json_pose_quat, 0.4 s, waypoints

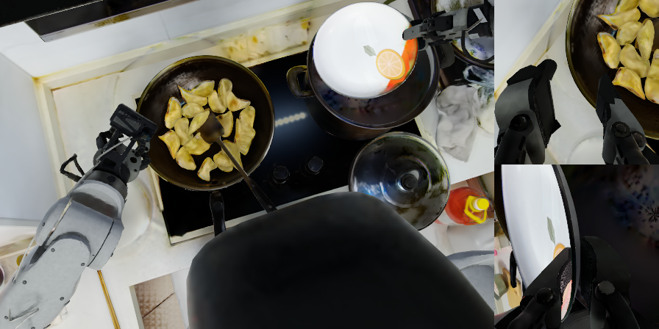R 464 -408 309, 37 65 -67, 1 -72 -69, 6. L 437 162 304, 74 -35 -57, -63 -65 -42, 29. Camera 185 17 995, 18 -5 -98, -30 -96 0
{"right": {"position": [0.464, -0.408, 0.309], "rotation": [0.369, -0.911, 0.066, -0.175], "gripper": 0.006}, "left": {"position": [0.437, 0.162, 0.304], "rotation": [0.022, -0.781, 0.419, -0.462], "gripper": 0.029}}

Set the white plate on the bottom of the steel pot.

{"right": {"position": [0.459, -0.442, 0.255], "rotation": [0.248, -0.949, 0.050, -0.186], "gripper": 0.000}, "left": {"position": [0.449, 0.209, 0.299], "rotation": [-0.004, -0.848, 0.288, -0.445], "gripper": 0.030}}
